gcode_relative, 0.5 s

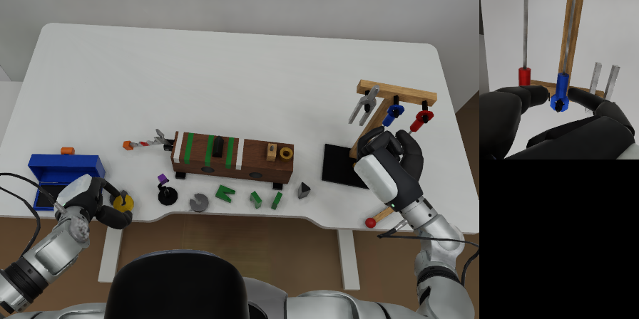R 347 -359 240, 94 -35 0, 35 93 -12, 23, tips -11 93 190, -11 131 193, -17 98 120, -37 101 116, -58 102 120. L 289 196 43, 18 -42 -89, 87 49 -6, 43, tips -6 74 201, -4 132 205, 5 92 125, 26 97 121, 46 100 126. Camera -22 -13 868, 45 -7 -89, -5 -100 5

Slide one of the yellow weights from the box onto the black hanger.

T1 G91 G1 X0.0 Y0.0 Z0.0 A0.0 B0.0 C0.0 S26.4
T2 G91 G1 X-6.5 Y-49.8 Z-0.3 A-0.1 B0.0 C-6.6 S33.8
